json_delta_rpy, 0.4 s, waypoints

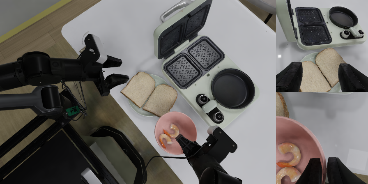R 268 -119 175, 23 23 -95, 13 -97 -20, 5. L 235 186 251, 76 -34 -56, -29 -94 18, 43. Camera 148 -7 770, 16 20 -97, 78 -62 0

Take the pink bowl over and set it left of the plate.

{"right": {"position": {"x": 2.8, "y": 30.2, "z": 12.6}, "rotation": {"roll": 0.7, "pitch": -2.4, "yaw": -1.7}, "grip": 0.00}, "left": {"position": {"x": 18.3, "y": -54.0, "z": 5.1}, "rotation": {"roll": -0.8, "pitch": 12.2, "yaw": -4.8}, "grip": 0.43}}
